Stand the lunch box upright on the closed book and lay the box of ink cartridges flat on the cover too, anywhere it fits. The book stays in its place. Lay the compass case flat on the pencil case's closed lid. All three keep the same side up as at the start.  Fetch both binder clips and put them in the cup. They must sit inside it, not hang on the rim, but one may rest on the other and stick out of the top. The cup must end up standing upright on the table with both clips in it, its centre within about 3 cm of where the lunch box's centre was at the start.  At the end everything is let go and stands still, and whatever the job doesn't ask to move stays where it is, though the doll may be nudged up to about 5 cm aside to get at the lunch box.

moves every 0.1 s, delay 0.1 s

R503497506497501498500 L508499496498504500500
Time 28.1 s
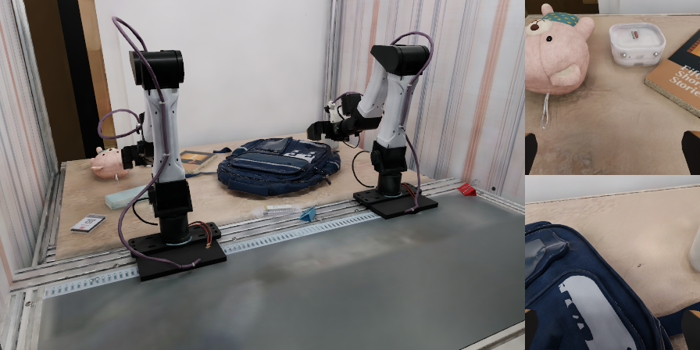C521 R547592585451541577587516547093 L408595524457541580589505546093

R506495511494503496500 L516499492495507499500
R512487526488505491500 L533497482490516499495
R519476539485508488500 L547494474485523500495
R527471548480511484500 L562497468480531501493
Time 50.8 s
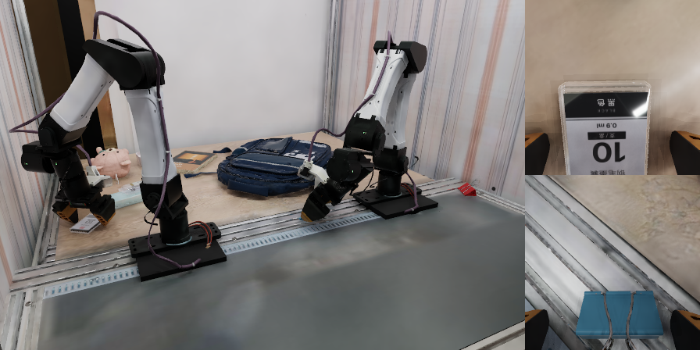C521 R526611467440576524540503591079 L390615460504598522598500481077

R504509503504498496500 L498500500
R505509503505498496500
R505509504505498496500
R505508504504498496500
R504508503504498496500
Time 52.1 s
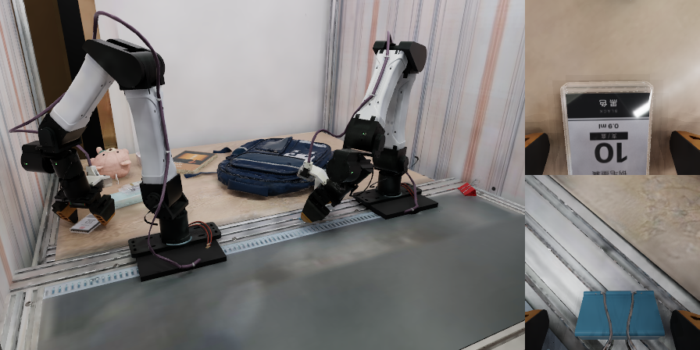C521 R526612467440576524540502591079 L390615460504597522598500481077

R504506503504498497500
R504505503503498497500
R504506503503498497500
R504506503503498497500
R504505502503498497500
R503505502503498497500
R503505502503498497500
R503505502503498497461 L499500499499500501462
R503505502503498497461 L499500499499500501462
R503505502503498497480 L501500499499500500480
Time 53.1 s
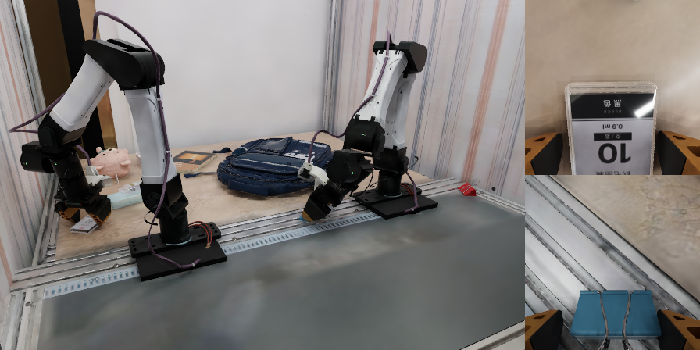C521 R526612467440576524540502592051 L389615460503597522598501481050

R503505502503498497489 L501500499499500500490
R504505502503498497489 L501500498499500500490
R504505502502499497489 L501500498499500500490
R505497502502499497490 L503492498
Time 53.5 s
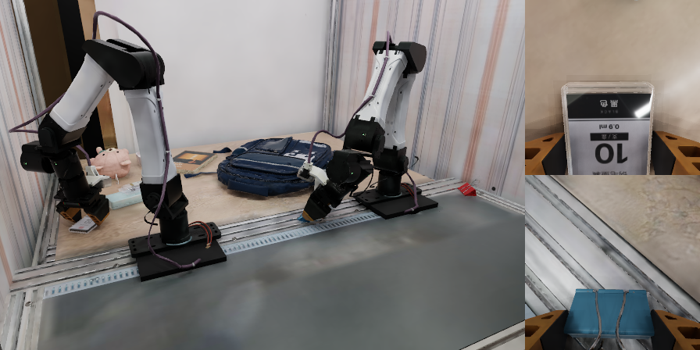C521 R526612467440576525539501592051 L389615460503597522598501481050

R507490503502499497490 L504484497
R509471504502499497490 L508465496
R511453505502499497490 L512445495
R511432503 L517427504
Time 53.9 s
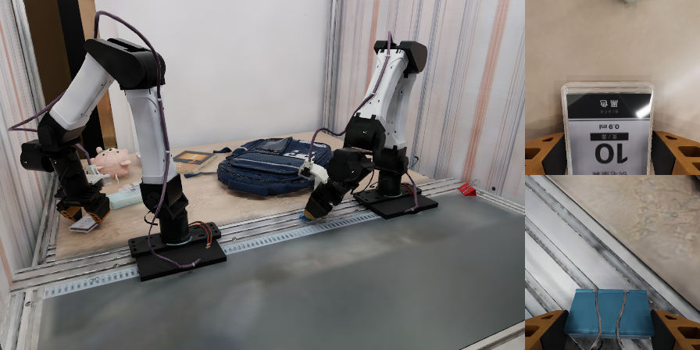C521 R527607469441576526539499592051 L390610460503597522598501481050

R514423505 L525422512
R520434521504498487490 L537444533497501496490
R524448537508497476490 L545466551496501494490
R528472549509494465490 L545485561495499493490
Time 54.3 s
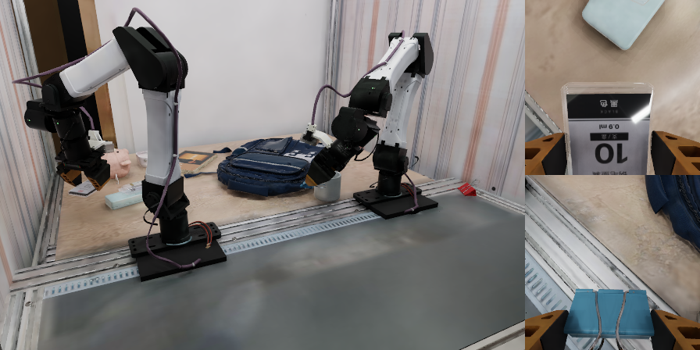C521 R526585469442578523539501592051 L394592472502597524596505473050

R531488551508490459490 L537490562495495496490
R536497546501485456490 L527492563496493499490
R538497538495482456490 L523494565496492500490
R538496530488479459490 L520493569498492502490
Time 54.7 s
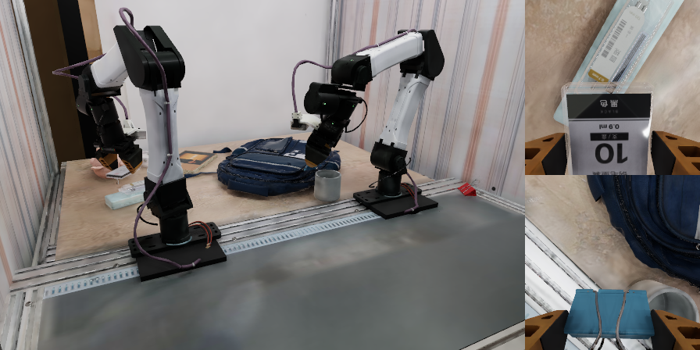C521 R530582488474592528535482592051 L407591494509598519595498468050

R539497524483477460490 L517492572500492504490
R538505517478477465490 L516492574501493504490
R535512512475478469490 L516492575502494504490
R526515500479481479490 L517492576502494504490
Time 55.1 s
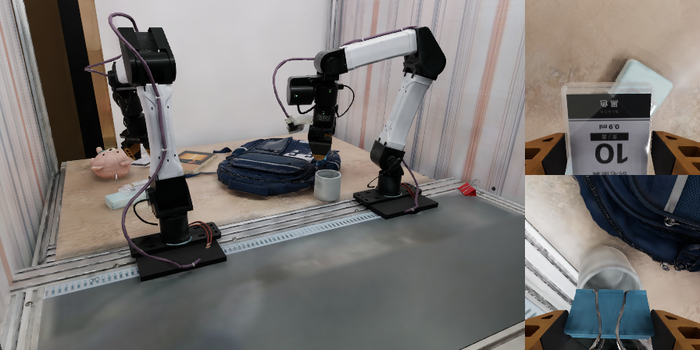C521 R538585500505599513518486597051 L415592518509598518594497467050

R517517492484485487490 L519492575502495504490
R513511486488489492490 L520492573502496503490
R509506487491494495490 L522493569500496502490
R504501489493497498490 L521501560498496502490
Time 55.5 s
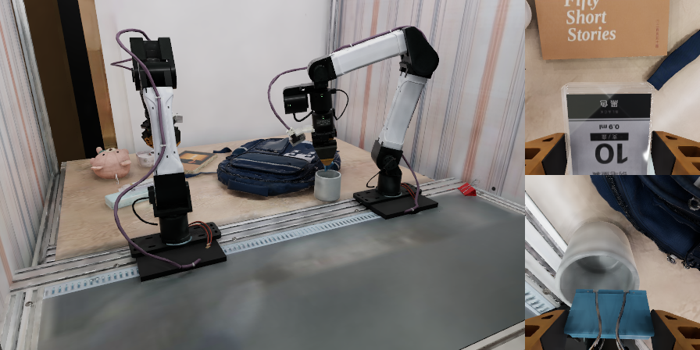C521 R541589500514599506506493600051 L420591543508597523594500466050

R504500490494499499490 L520508553497497501490
R504500491495500499490 L514522533496496501490
R504500491495500499490 L507532519496496501490
R504499491495500499490 L502530505496496502490
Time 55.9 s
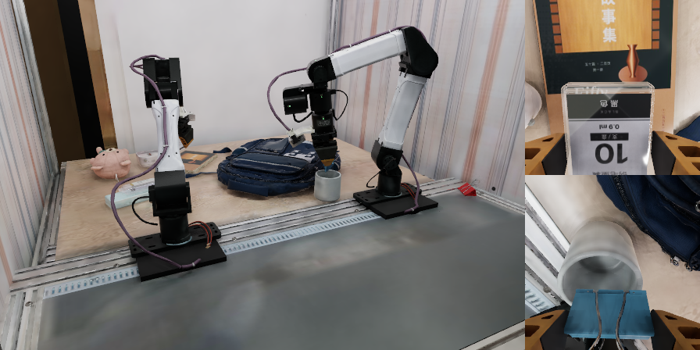C521 R541590500514599505504494600051 L426599562509597522594499465050

R504499491495500499490 L499524507499497502490
R504499491495500499490 L499513506501497503490
R504499491495500499490 L499506506501497503490
R504499491495500499490 L499502505501498503490
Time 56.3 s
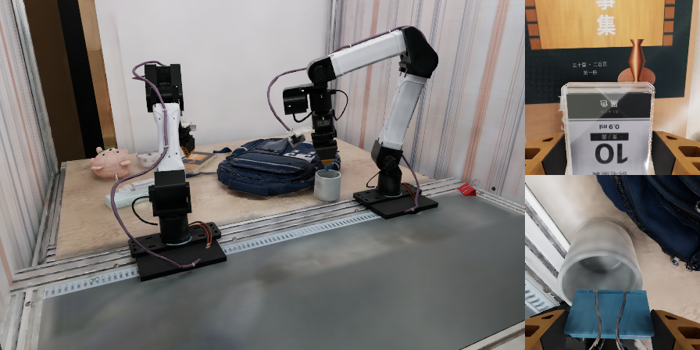C521 R541590500514599505504495600051 L426605563510598519594497467050

R504499492495500499490 L499500505501498503490
R504499495497500499490 L499499505502498503490
R504499497 L499497505502498503490
R504499498 L499497505502498503490
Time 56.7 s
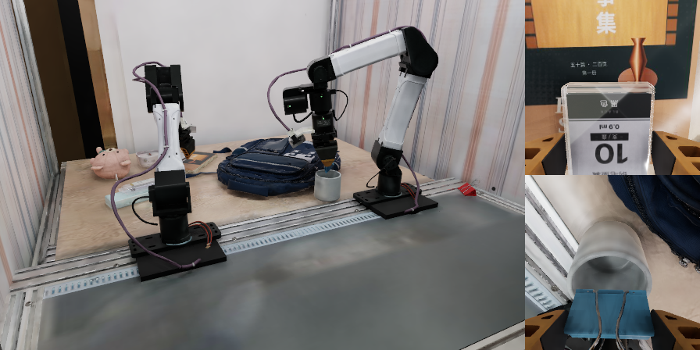C521 R541590498514599501504498600051 L426606563510598519594497467050

R504499498 L500497504501498503490
R504499499 L500497504501498503490
R504499499 L500497504501498503490
R503498499 L500497504501498503490
R503498499 L500497504501498503490
R503498499 L500497504501498503490
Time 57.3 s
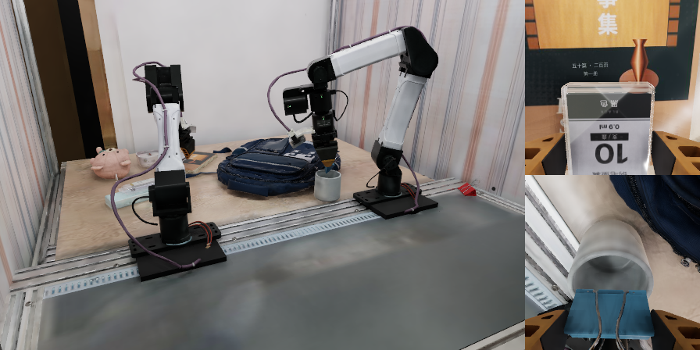C521 R542590498515599501505498600051 L426606563509598519595498467050

R503498499 L499497504502499502490
R503498499 L499497504
R503498500 L498497504
R503498500 L498497503
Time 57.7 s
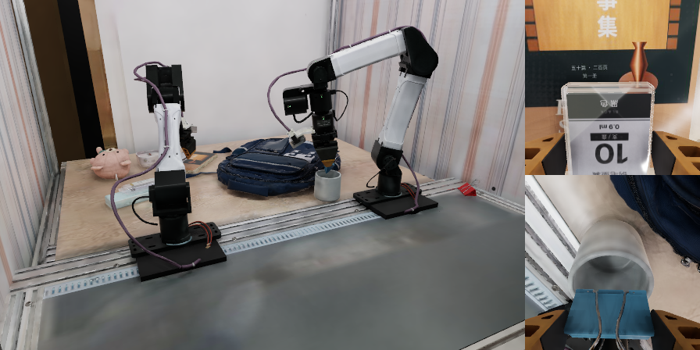C521 R542590498515599501505498600051 L427606563508598519595499468050

R503498500 L498497502
R503498500 L498497502
R503498500 L498497502
R503498500 L498497502
R503498500 L498497502
R502499500 L498497502
L498497502
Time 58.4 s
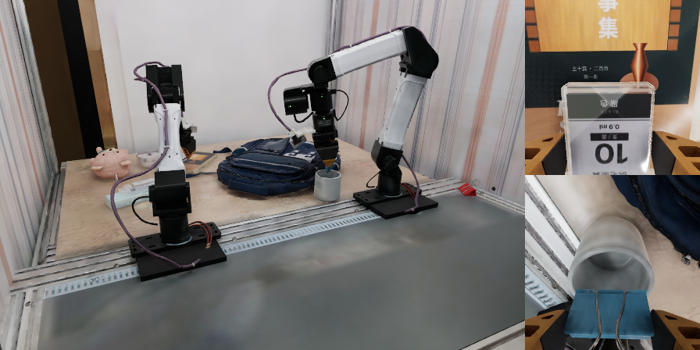C521 R542589498515599501505498600051 L427606563508598519595499468050

L498497502
L498497502
R501505500 L499500502
R501510500 L501502502
R500516500 L502506502
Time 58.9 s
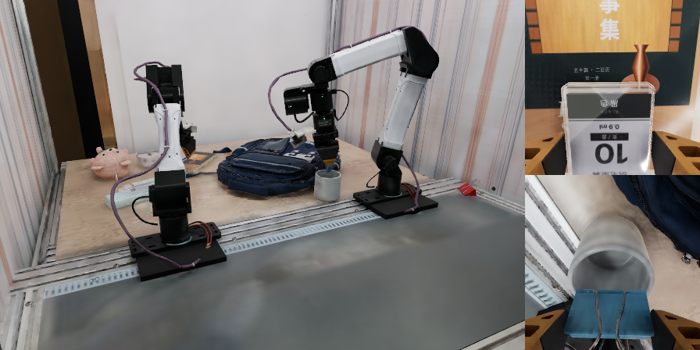C521 R544590498517599501505498600051 L426606564507598521595500468050

R495519500 L503510501
R489519500500500503490 L503513500
R486520500500500504490 L503515500
R485515501500500504490 L502516500
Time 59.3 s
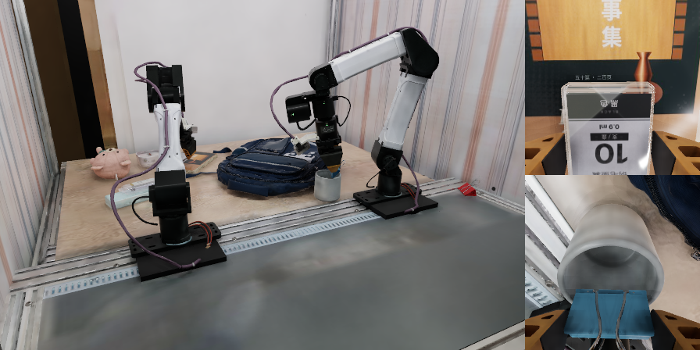C521 R545594498519598501505498600051 L427607565507597522595500468050

R487512501500500503490 L502516500
R487508500500500503490 L502514499
R489507500 L502512497
R490507500500500502514 L502510497498501500520
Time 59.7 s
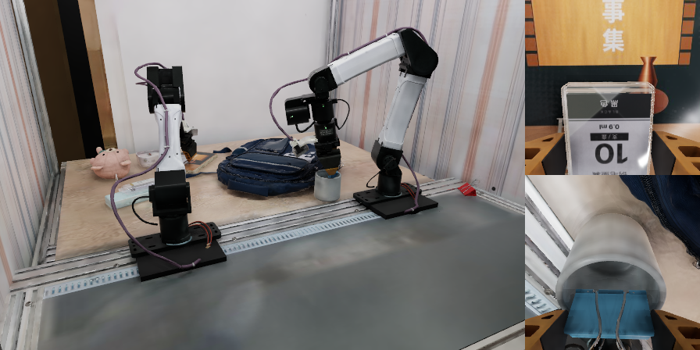C521 R544596498517598501505499600051 L427609565507597522595501468050

R491507501500500502513 L502508497498501500520
R491507501500500502510 L502508497498501500514
R491507500 L502508497
R491507500 L502508497
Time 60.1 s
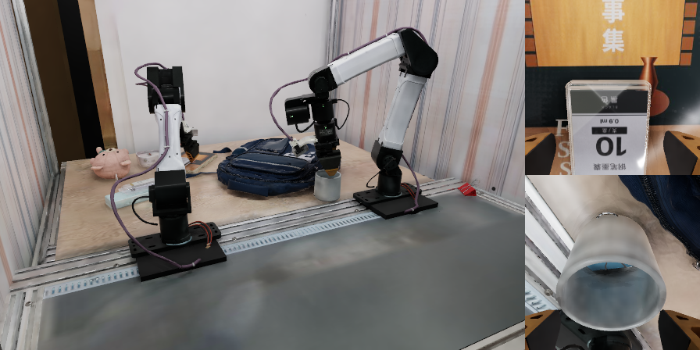C521 R544596498517599501505499600063 L427609566507597522595501468068

R491507500 L502508497
R493498500 L502500496
R495489500 L502492494
R498471507500505503500 L500475491500499500500
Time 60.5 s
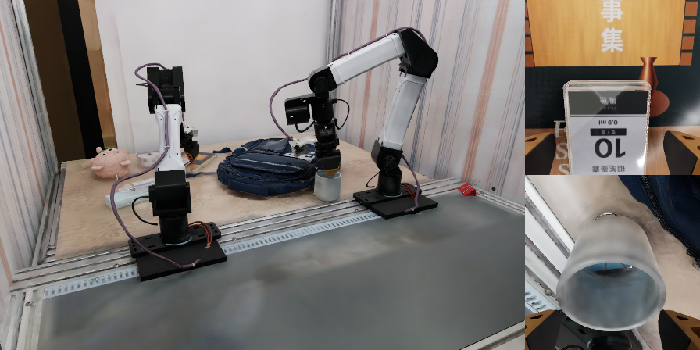C521 R544596498517598501505499600063 L427610565507597522595501468068

R502453513501510505500 L499458488501497501500
R505457529502521508500 L491454488508487502483
R511471541502531509500 L483451488515478503483
R517488548503537507507 L475458492521472503475
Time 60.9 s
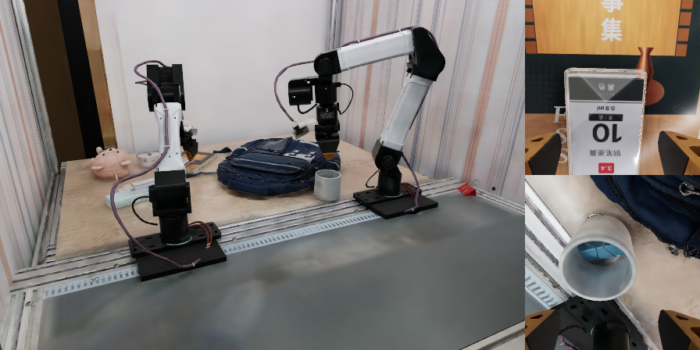C521 R545584506508600499523499597063 L427606560505598522597501475053

R515495549504538508507 L469466506527469504484
R518498547505537509506 L463474513531467504477
R520501547507538510500 L460478515532466503484
R522501546509538511505 L461478518534467503479
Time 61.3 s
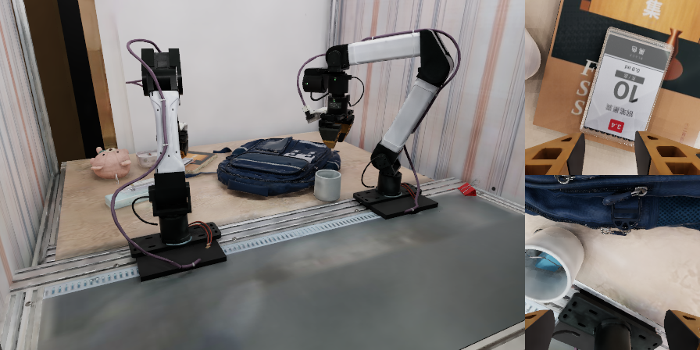C521 R553582521502600500561499579072 L421606556494593537600505505022

R522500547512538512500 L461476522536468503487
R526499546513538511500 L467482524532475503492
R529499546515539510500 L471487525527481503500
R534499543516539509500 L477494522520488503500
